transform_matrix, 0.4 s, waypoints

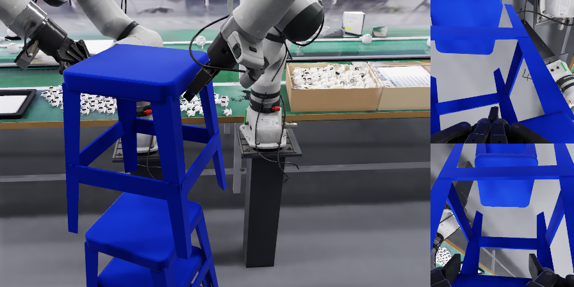R -514 35 441, 23 55 -80, -91 41 1, 89. L -406 294 443, 7 -66 -75, 95 -19 26, 0. Camera -1451 34 891, 84 -5 -54, -6 -100 0
right matrix: -0.334 -0.913 0.232 -0.514 -0.732 0.407 0.547 0.035 -0.594 0.013 -0.805 0.441; gripper: 0.089
left matrix: 0.311 0.948 0.070 -0.406 0.728 -0.190 -0.658 0.294 -0.611 0.255 -0.750 0.443; gripper: 0.000

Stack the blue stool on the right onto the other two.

right matrix: -0.362 -0.889 0.279 -0.514 -0.649 0.455 0.610 0.101 -0.670 0.039 -0.742 0.447
left matrix: 0.319 0.948 -0.015 -0.415 0.657 -0.232 -0.717 0.309 -0.683 0.219 -0.697 0.455
